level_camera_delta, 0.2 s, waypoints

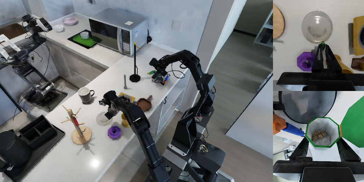R 214 924 1091, 10 78 62, -71 -38 59, 63. L -168 913 642, -35 89 30, 63 -2 78, 10. Camera 996, 1 73 69, 100 -1 0

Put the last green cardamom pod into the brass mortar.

R497503494508499491459 L532476496502504501497
